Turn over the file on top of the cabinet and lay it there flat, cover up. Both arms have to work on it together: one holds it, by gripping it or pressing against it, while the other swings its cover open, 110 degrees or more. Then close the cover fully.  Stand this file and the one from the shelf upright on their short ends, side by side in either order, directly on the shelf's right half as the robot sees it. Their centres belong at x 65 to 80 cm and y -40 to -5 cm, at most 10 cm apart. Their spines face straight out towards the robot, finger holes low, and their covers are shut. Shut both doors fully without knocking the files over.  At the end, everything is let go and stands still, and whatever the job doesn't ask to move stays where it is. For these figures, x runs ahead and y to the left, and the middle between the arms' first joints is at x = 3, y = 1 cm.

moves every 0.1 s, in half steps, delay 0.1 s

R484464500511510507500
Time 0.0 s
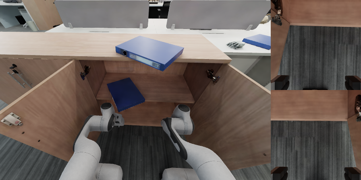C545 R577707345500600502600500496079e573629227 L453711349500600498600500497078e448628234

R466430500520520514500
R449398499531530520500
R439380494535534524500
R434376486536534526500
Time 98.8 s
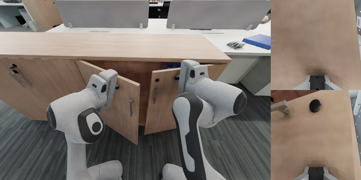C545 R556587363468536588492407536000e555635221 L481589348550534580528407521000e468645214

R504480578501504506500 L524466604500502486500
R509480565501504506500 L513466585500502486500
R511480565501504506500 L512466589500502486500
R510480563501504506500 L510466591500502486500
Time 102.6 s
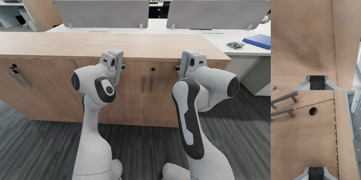C545 R560582375470534589496406534000e557629232 L484581379552529580523405520000e466628238

R517524411 L479530404
R517528413 L480534408
R513528430498494498500 L486534423
R512528434498494498500 L487534429
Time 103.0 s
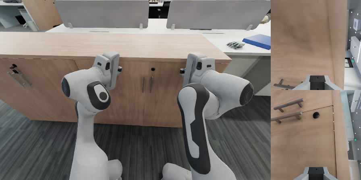C545 R563581367471534590497406534000e556632226 L481580371552529580522405520000e466631232

R510528440498494498500 L489534435
R509528444498494498500 L490534437
R509526446497494496500 L490534439
R507526449497494496500 L492534442
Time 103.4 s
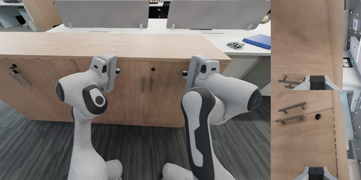C545 R565581362471534590498406535000e555634223 L478580366553529580522404520000e467633228

R507526449497494496500 L492534442494502501500
R508526451497494496500 L493534444494502503500
R508526451497494496500 L493534444494502503500
R506528455497494496500 L496536450
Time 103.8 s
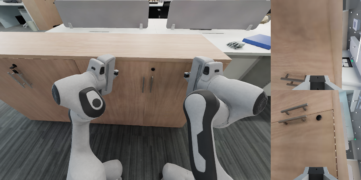C545 R566581359471534590498406535000e555635221 L477580363553528580522404520000e467634226

R503528461497494496500 L496536454
R502528466497494496500 L499536460494502503500
R500528470497494496500 L499536462494502503500
R500526470497494496500 L501536464494502503500
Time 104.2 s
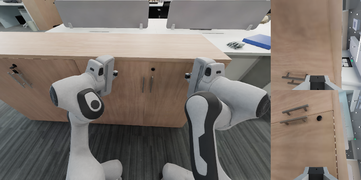C545 R567581358471534590498406535000e555636220 L477580362553528580522404520000e467635225

R500526470497494496500 L501534464
R501522474499494496500 L500532466
R501516480 L499524474
R500510488 L498516484
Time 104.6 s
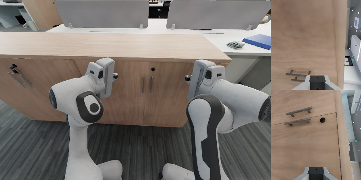C545 R567583355469534589496406535000e555637218 L477583359554530579523405520000e466637223

R502504498 L499508494
R501500504
R501498508 L501498508
R501496508 L501496508
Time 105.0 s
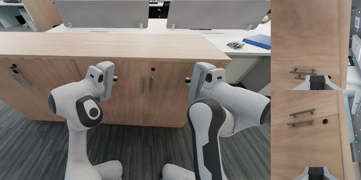C545 R567585353468535588495406535000e556638216 L477585357554531579524405521000e466638220

R501496508 L501494508
R501496508 L501494508
R501496508 L501494508
R501496508 L501494508
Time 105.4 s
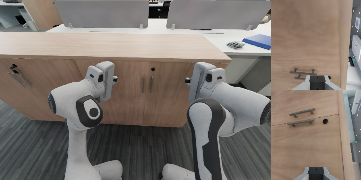C545 R567585353469535588495406535000e556638216 L476585357553531579523405522000e466638220

R501496508 L501494508
R501496506 L501494508
R501494504 L501494508
R500494502 L501494506
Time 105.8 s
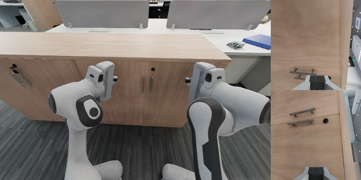C545 R567585354469535588495407535000e556638216 L477585357553531579523405522000e465638220

R498494502 L501494504
L500496502
hold
hold
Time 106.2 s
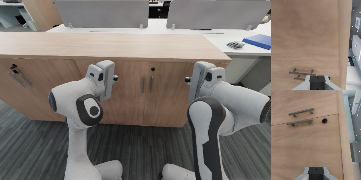C545 R567584354468535588495406535000e556637216 L477585358554531579523405522000e465638221

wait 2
R502500500500502500540 L498500498500498500540
R502500500500502500540 L498500498500498500540
R500500500500502500540 L500500498500498500540
R500500498500500500540 L500500498500498500540
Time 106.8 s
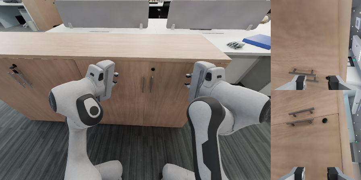C545 R567584354469535588495407535046e556637217 L477584358553531579523405522046e465638221

R500500498500500500529 L500500498500498500529
R500500498500500500514 L498500498502498500515
hold
hold
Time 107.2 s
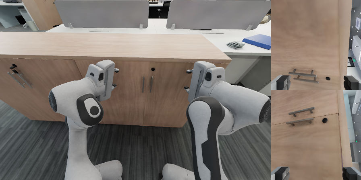C545 R567584354469535588495407535074e556637217 L477584358553531579523405522075e466638221

hold
hold
hold
hold
L502502498
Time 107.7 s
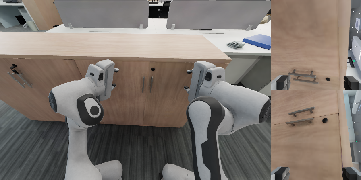C545 R567584354469535588495407535074e556637217 L477584358553531579523405522075e466638221

L502504498
L502504498
L500504498
L500504498
L500504498
L500504498
L500504498
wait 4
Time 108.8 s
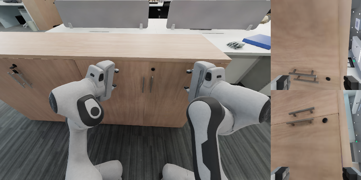C545 R567584354469535588495407535074e556637217 L477585357552531579523405522075e466638221

hold
hold
hold
hold
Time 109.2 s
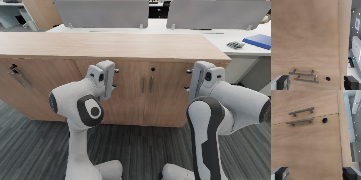C545 R567584354469535588495407535074e556637217 L477585357552531579523405522075e466638221

hold
hold
hold
hold
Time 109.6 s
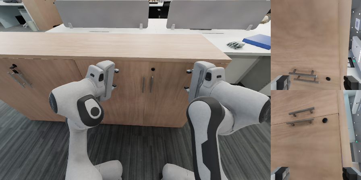C545 R567584354469535588495407535074e556637217 L477585357552531579523405522075e466638221

hold
hold
hold
hold
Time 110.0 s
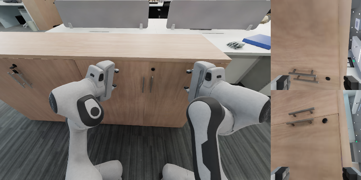C545 R567584354469535588495407535074e556637216 L477585357553530579523405522075e466638221

done
